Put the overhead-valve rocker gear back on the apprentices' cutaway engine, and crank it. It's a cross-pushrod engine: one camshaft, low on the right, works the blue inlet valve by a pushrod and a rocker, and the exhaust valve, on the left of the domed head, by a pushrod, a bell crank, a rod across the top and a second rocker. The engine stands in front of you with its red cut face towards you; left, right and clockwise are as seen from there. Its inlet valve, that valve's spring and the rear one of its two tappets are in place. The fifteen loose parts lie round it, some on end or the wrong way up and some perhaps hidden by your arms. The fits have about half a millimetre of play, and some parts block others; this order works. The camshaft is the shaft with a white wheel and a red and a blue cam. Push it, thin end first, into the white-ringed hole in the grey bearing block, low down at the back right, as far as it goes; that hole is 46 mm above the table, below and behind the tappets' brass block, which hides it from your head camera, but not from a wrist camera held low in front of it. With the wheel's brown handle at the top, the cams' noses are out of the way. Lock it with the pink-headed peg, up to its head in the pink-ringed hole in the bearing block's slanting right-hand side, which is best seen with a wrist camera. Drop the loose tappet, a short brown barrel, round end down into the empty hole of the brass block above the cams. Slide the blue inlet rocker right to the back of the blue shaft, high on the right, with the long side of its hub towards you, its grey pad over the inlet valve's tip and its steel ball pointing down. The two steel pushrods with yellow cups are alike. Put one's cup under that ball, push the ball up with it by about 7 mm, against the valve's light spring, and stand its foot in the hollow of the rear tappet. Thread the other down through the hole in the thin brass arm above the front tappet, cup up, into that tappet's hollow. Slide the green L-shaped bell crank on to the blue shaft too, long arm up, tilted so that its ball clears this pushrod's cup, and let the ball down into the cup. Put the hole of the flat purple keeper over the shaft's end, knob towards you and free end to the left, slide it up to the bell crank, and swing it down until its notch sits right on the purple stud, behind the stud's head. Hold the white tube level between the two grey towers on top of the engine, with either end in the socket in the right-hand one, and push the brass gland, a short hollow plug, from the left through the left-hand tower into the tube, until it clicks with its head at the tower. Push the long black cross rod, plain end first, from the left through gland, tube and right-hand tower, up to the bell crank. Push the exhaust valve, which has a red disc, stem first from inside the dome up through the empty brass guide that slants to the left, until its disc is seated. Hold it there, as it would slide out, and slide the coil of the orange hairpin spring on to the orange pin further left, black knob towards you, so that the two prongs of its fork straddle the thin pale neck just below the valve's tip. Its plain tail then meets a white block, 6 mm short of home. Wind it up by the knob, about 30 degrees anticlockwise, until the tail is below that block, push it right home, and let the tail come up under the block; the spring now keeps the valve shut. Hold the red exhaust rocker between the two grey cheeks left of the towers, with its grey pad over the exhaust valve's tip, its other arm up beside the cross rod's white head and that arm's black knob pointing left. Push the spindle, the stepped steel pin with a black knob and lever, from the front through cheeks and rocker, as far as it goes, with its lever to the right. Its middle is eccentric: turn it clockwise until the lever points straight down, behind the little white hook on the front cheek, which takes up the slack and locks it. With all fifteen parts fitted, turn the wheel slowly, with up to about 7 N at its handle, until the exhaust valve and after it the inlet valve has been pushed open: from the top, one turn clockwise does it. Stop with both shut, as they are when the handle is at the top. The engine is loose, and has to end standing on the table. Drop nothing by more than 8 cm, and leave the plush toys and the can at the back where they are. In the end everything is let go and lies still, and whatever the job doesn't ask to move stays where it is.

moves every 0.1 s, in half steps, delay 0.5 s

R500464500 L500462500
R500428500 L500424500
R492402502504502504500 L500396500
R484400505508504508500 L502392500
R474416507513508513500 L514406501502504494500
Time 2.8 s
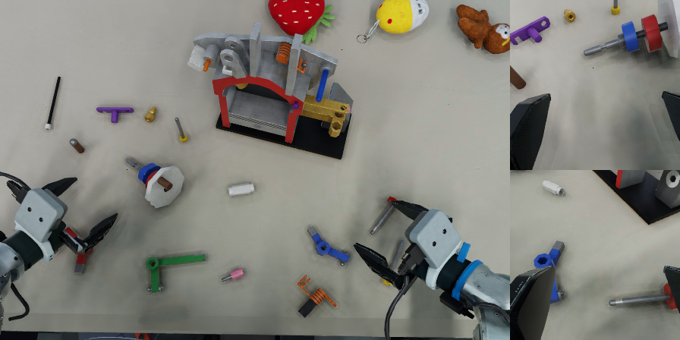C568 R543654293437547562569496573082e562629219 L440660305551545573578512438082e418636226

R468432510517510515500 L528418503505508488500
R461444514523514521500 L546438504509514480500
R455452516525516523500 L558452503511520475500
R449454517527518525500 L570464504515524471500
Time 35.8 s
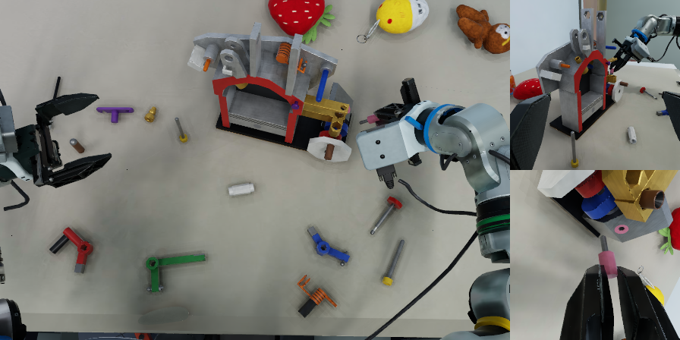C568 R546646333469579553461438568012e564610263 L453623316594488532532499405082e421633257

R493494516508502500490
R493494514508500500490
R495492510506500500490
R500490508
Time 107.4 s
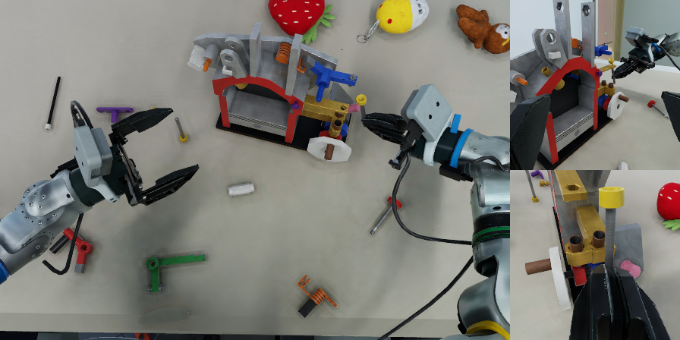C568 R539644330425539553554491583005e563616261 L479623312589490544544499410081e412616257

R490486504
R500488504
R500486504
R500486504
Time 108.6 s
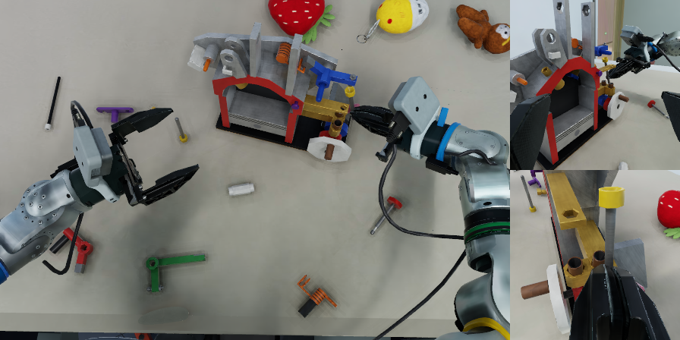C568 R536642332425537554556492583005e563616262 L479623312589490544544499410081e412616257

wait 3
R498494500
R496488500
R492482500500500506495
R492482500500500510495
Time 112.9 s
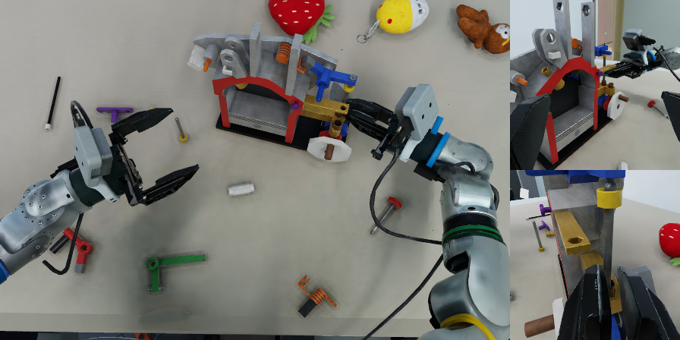C568 R533640333419513557557499582013e559622263 L479623312589490544544499410081e412616257

R516494491
R514492491
R510494494
R508496498
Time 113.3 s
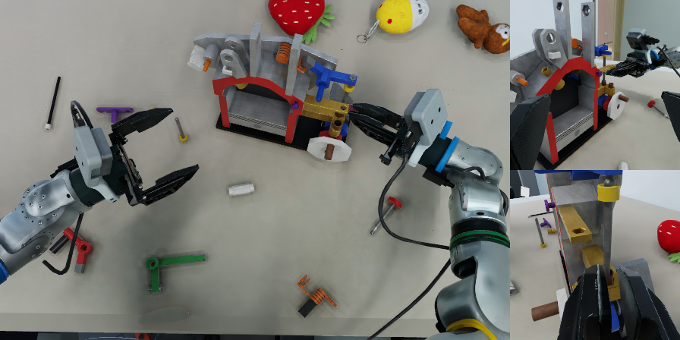C568 R535639331419512557557499582013e560622261 L479623312589490544544499410081e412616257

R502496500
R502496500
R502496500
R502496500
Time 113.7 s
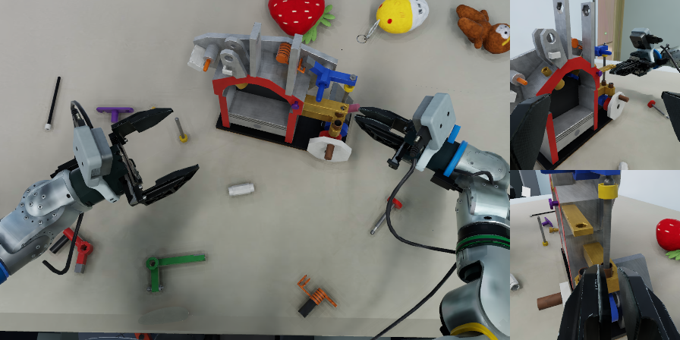C568 R537639330418512556557499582013e561622261 L479623312589490544544499410081e412616257

hold
hold
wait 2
R485498473496498500536
R469498447490496500536
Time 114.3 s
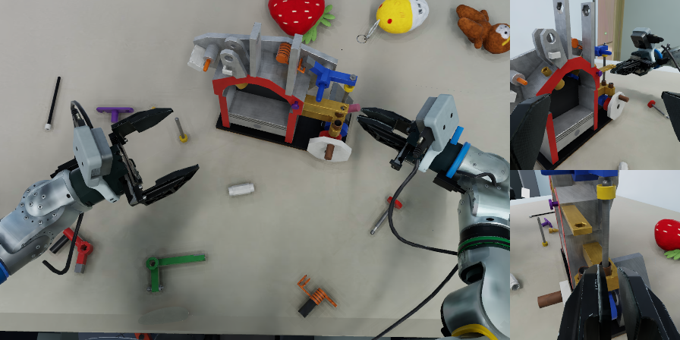C568 R538639330419511557557499582013e561622260 L479623312589490544544499410081e412616257

R455494436488492501523
R433494445492492502505
R428500454494494502500
R430504459494494502500
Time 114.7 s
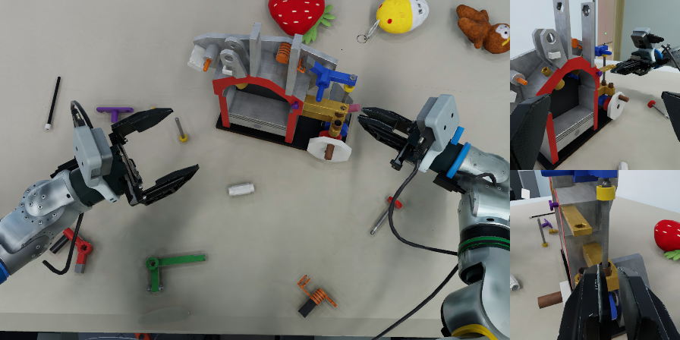C568 R538639328419512557557500582026e563621258 L479623312589490544544499410081e412616257

R428510472
R425518478
R425522480498500498500
R421522484500502498500
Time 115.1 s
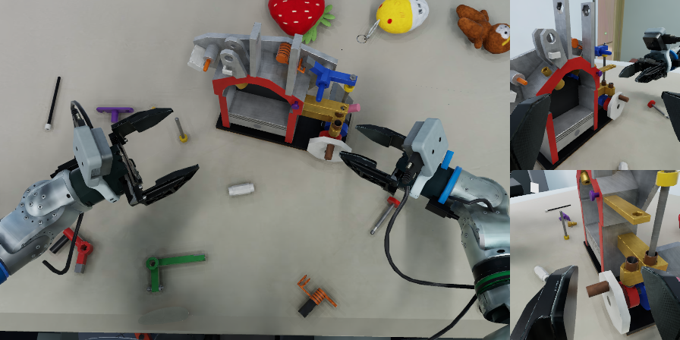C568 R531640318417516554555505583049e568619249 L479623312589490544544499410081e412616257

R417522490
R418520492504502498500
R420520502506506498500
R420520510508508498500e461552520
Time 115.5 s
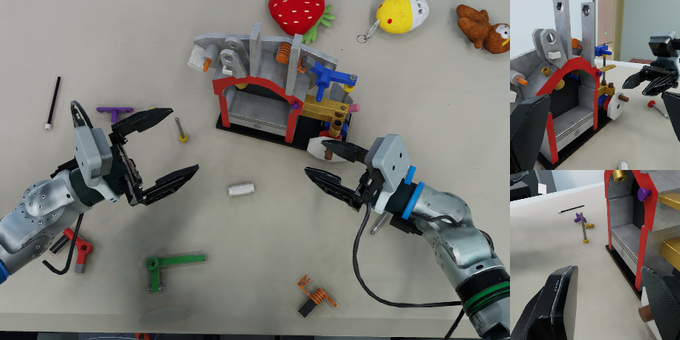C568 R519641314416516552554507584049e568619247 L479623312589490544544499410082e412616257

R419520516508510498500
R449512513508506496500
R455516522508508496500
R451522530506510498500
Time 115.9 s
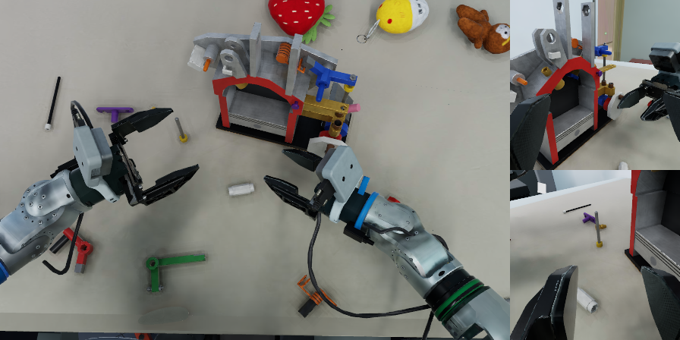C568 R503645312418516555556507583049e565626249 L479623312589490544544499410082e412616257

R442522533506508500500
R456524532506508498500
R463520526508508498500
R469514522506506500500
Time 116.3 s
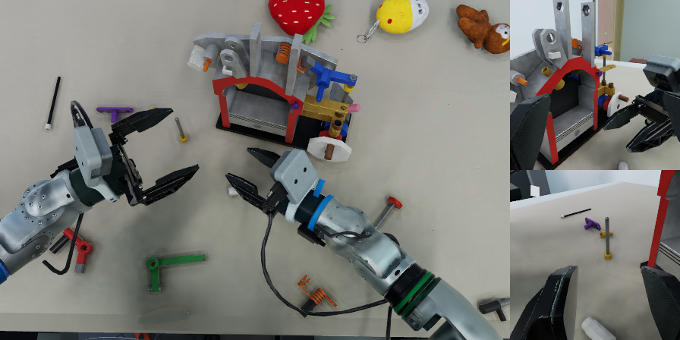C568 R493648315421514559560503580049e557633253 L479623312589490544544499410082e412616257

R473508515506504500500
R475506513
R476504509
R478502507504500500500
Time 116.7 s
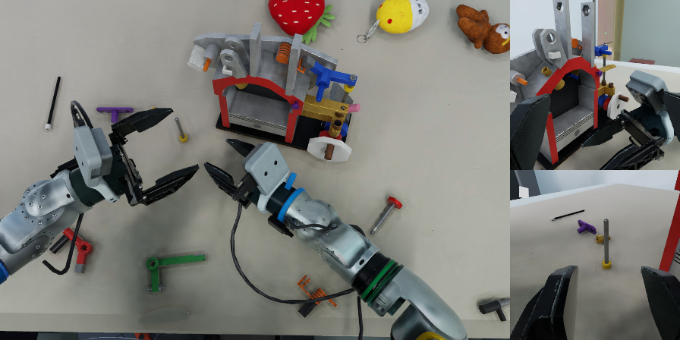C568 R484652321424512563564502577049e550637257 L479623312589490544544499410082e412616257

R478502505506500500500
R476500505
R478500505506500500500
R482498501
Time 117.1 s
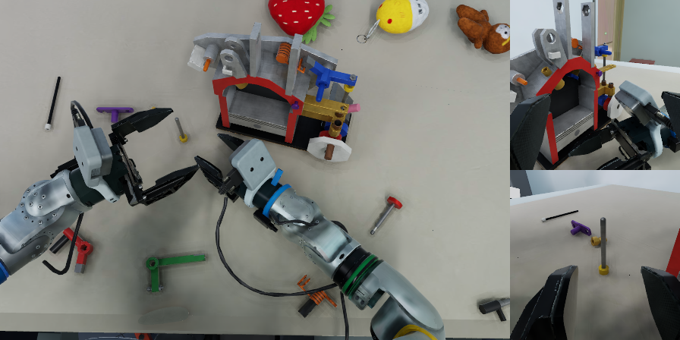C568 R481654324426511566566501575049e545639259 L479623312589490544544499410082e412616257

R486496499
R486494497
R486492495
R486492495
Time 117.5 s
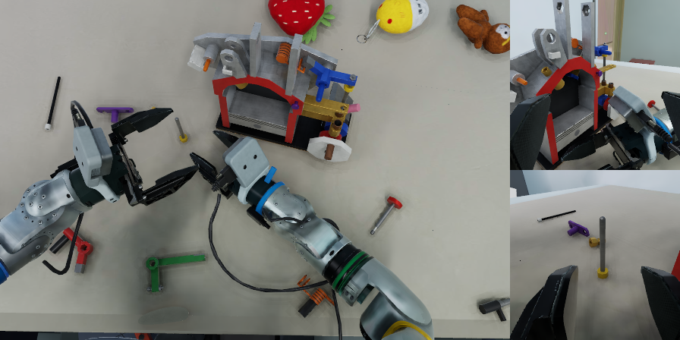C568 R479655326426511567567500574049e543640260 L479623312589490544544499410082e412616257

R484492493
R488494495
R494496496
R496498498
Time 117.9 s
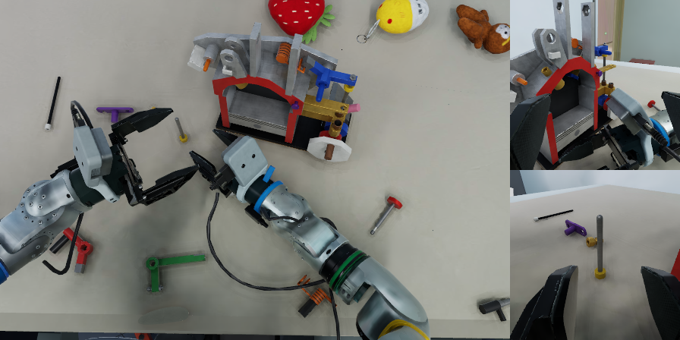C568 R479656326427511568568500573049e542640261 L479623312589490544544499410082e412616257

hold
hold
hold
hold
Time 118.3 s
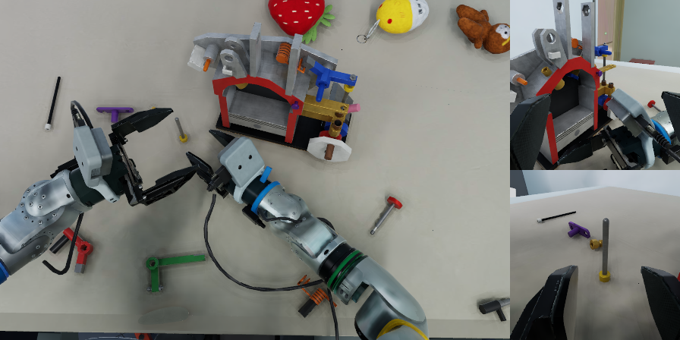C568 R478655326426510567567499574049e542640261 L479623312589490544544499410082e412616257

R487502515498496500474
R473506527500492502474
R476512531498492502486
R487516529496496500500
R491512524498496500500
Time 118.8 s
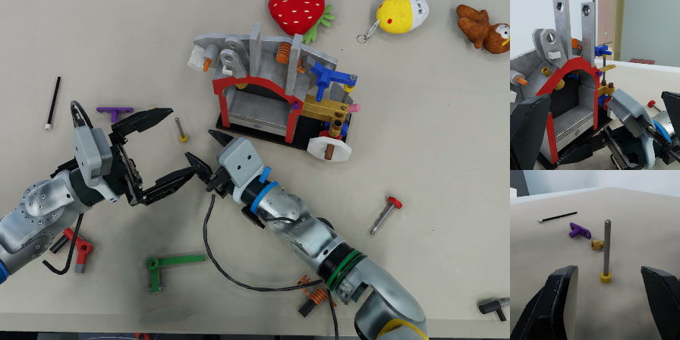C568 R478655326426510567567499574049e540640262 L479623312589490544544499410082e412616257

R491508520
R493508516
R495506514
R493506512
